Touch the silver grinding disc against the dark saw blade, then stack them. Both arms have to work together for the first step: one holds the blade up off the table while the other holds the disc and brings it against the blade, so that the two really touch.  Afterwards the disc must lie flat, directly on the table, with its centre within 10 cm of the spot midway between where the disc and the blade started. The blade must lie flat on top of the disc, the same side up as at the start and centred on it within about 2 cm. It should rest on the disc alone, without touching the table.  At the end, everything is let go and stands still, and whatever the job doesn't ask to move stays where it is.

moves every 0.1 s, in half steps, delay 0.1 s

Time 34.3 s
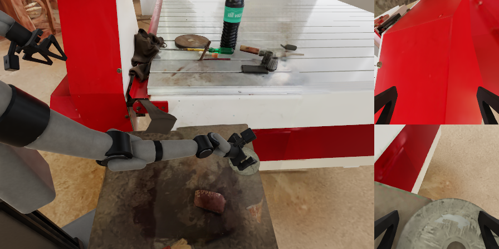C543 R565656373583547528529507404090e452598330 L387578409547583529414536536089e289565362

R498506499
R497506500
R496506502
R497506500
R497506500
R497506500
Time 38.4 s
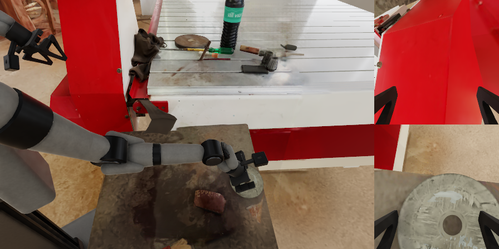C543 R559662349564575518512513402091e449602330 L387578409547583529414536536089e289565362

R501502471496508499500
R502502477496506499500
R504502478496504499500
R504500478
R502500480
R502500480
R502500480
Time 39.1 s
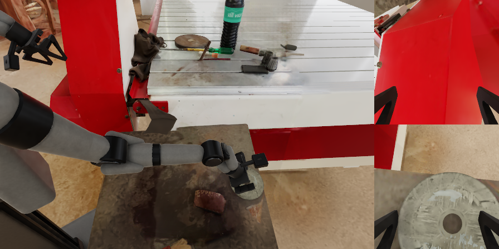C543 R559662348564575517510513401091e448602330 L387578409547583529414536536089e289565362

R501502481
R503500482
R500500500500500500500
R500500500
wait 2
R500492500
R499484502
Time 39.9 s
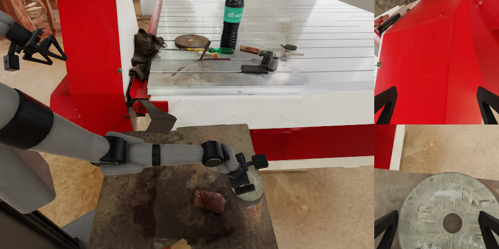C543 R559662347564575516510512401091e448602330 L387578409547583529414536536089e289565362

R504470505
R510458507
R515458510
R518462513503498492500
R514470518502498494500
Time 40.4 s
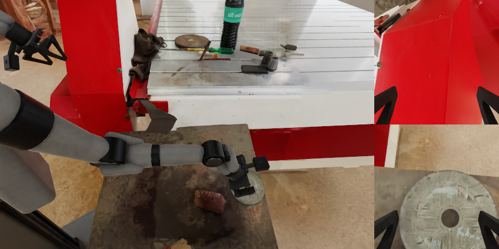C543 R557661343562578513508510401091e448603330 L387578409547583529414536536089e289565362

R514470518502498494500
R513470519505498493500
R514470518505498493500
R512476514503498495500
R510484510
R505492506
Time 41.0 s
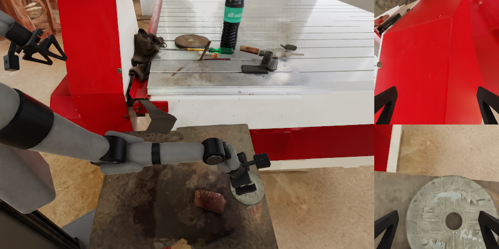C543 R558658345563577513508511401091e448602331 L387578409547583529414536536089e289565362

R502496504
hold
hold
R514500500
R530500499498500499500
R538496498
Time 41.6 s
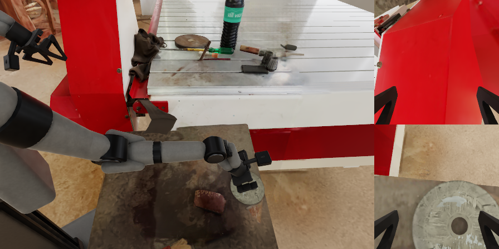C543 R560658347563576516510512401091e450600331 L387578409547583529414536536089e289565362

R539492486
R527490487
R513498489
R501512491
R493520493
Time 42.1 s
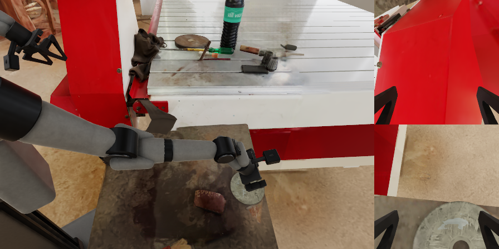C543 R567657347564575516511512401091e458591327 L387578409547583529414536536089e289565362

R493520493
R493516493
R490518493
R493516493
R495514494
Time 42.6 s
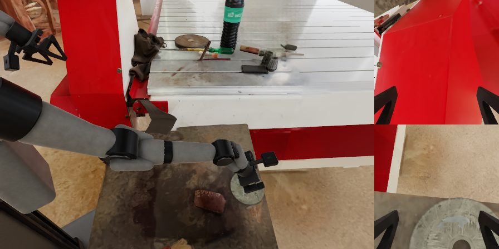C543 R566660347564575516511512401091e458592327 L387578409547583529414536536089e289565362

R496512495
R496514495
R497512493
R497508493e501494506
R496508495
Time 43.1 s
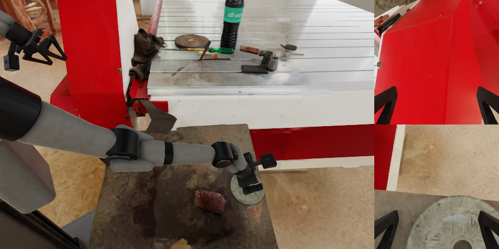C543 R566662347564575516510512401090e459591326 L387578409547583529414536536089e289565362

R495508497
R495508497
R495508497
R495506497
R495508497
R498504496
R497504498
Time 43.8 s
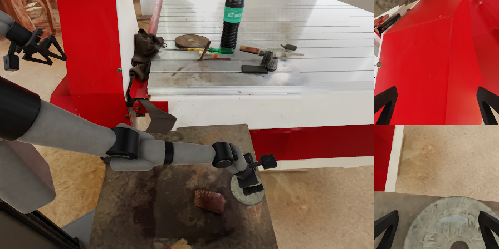C543 R566662346564575515510511401090e459590326 L387578409547583529414536536089e289565362

R497504500
R498504496
R500502497
R500502497
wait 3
R498506496
R497508493
R495510489500504500500
R492512484
R488512479498506503500
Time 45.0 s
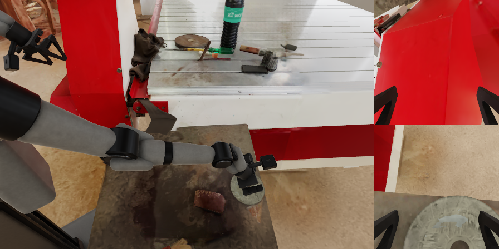C543 R566662346565575514508512401090e458591326 L387578409547583529414536536089e289565362

R484516478499506504500
R488512479499506504500
R486514478499506504500
R485512480499506504500
R486514475498506503500
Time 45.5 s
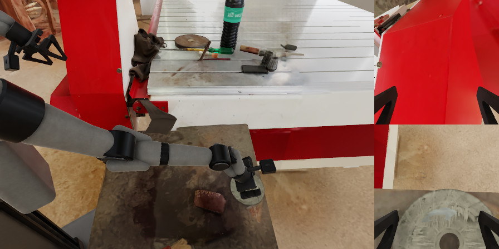C543 R564663342565575511503512401090e455595328 L387578409547583529414536536089e289565362

R485514477498506503500
R484514474499508504500
R484514474499508504500e489502512
R486510475498508503500e491500513
R486510478498506503500
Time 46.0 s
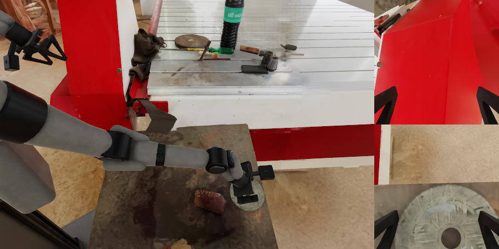C543 R562664337565576507497512401091e452597330 L387578409547583529414536536089e289565362

R486512475499506504500
R485514472499508504500
R484514474499508504500
R483514473498508506500
R482514470498508506500
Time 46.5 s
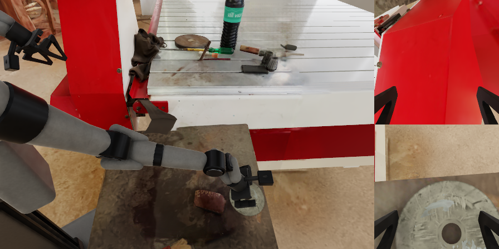C543 R560665333564577505491513401091e451598332 L387578409547583529414536536089e289565362

R483514468497508505500
R484514471497508505500
R484512471498508506500
R483514468498510506500
R483514468498510506500
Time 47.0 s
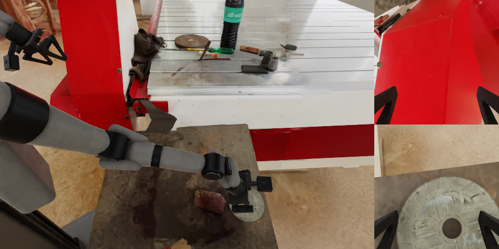C543 R557666329562578501485513402091e449598333 L387578409547583529414536536089e289565362

R485512470499508504500
R485512472499506504500
R487512476498504503500e498494506
R488510479e501492506
R493506485
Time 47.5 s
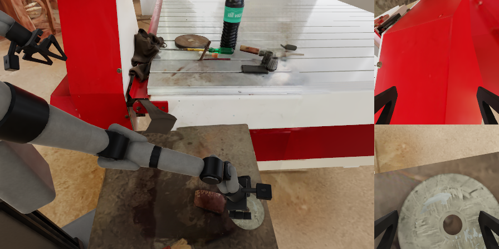C543 R555667323561579498480513403091e449598333 L387578409547583529414536536089e289565362

R494506488
R493508483
R491510479
R492510484499502504500
R491510489
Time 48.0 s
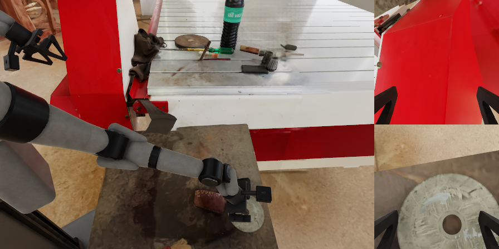C543 R555667322561579498480512403091e448598334 L387578409547583529414536536089e289565362

R494506491
R496506492
R496506492
R496506492
R495504494
R495504494
R495504494
R495504494
R496504495
R498504496
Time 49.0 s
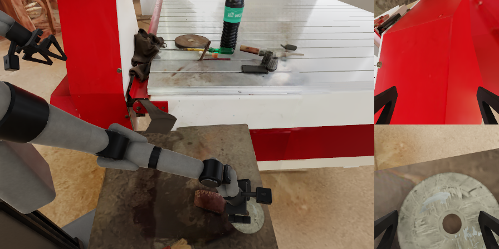C543 R555667321560580498480513403091e449598333 L387578409547583529414536536089e289565362

R498504496
R498504496
R496504495
R496504495
R498504496
R498504496
R498504496
R498504496
R500500503
R505496511
R510494510
R515490510
R519492508
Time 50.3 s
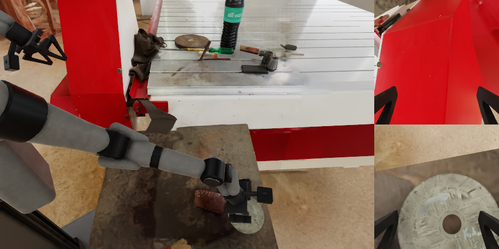C543 R555667321559581496479510403090e450597333 L387578409547583529414536536089e289565362

R520494507
R516496509
R511498513
R508500516
R506502516
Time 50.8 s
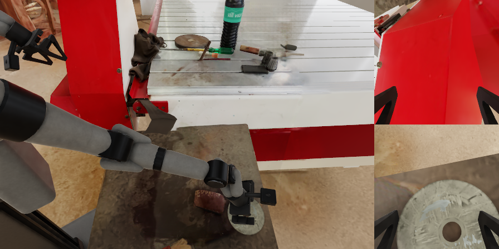C543 R557667320559581495478510403090e452596330 L387578409547583529414536536089e289565362

R502504514504500498500
R500500500500500500500
R500500500
hold
R503500507
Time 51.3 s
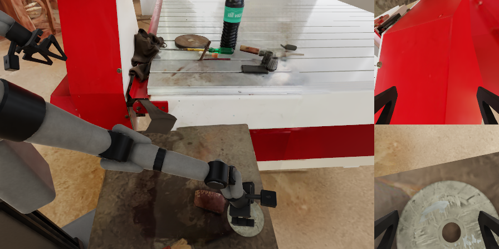C543 R556667318558581494477509403090e452596330 L387578409547583529414536536089e289565362

R503500507
R500504503505502496500
R497508500510504497500
R496508495507504497500
R495506489
R492506487503502500500
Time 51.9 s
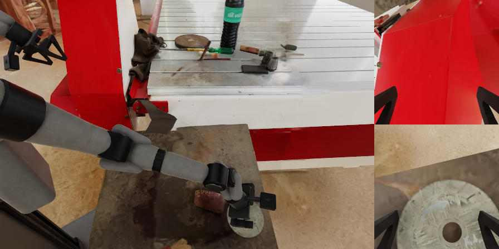C543 R556668317559581495475512404090e452596330 L387578409547583529414536536089e289565362

R489510485
R489510485502502501500
R489508487
R490508486502502501500
R489510485e498498503
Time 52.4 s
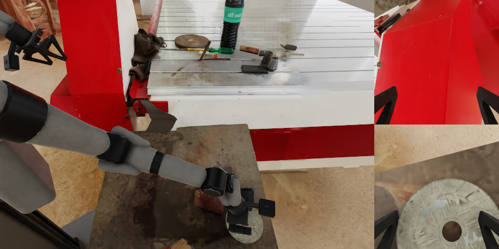C543 R554669313558581494472513405090e451598330 L387578409547583529414536536089e289565362

R489506485502502501500e499496504
R490506483
R490506486499502502500
R490506486500502503500
R487508481
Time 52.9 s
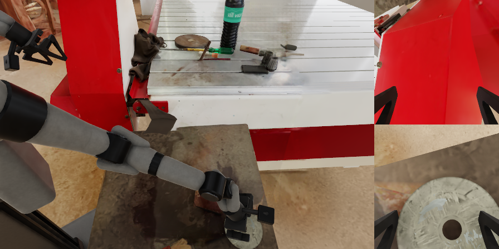C543 R552670309557582494470513405091e450597331 L387578409547583529414536536089e289565362

R486508478502504501500
R487510481
R490508486500502500500
R490508486500502500500
R488508482502504501500
